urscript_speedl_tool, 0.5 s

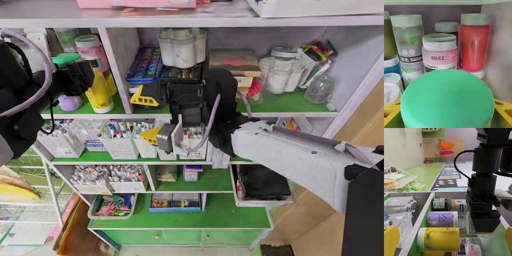R -116 255 300, -100 1 -9, -1 -100 2, 94. L -299 186 417, -2 4 100, 100 -2 2, 59. Camera 617, 0 69 73, 100 1 0

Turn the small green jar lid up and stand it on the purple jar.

speedl(in_tool([-0.006, -0.010, 0.036, 0.01, -0.01, 0.00]), a=5) # right
rq_move(0) # right
speedl(in_tool([-0.053, 0.048, -0.089, -0.43, -0.01, -0.01]), a=5) # left
rq_move(129) # left
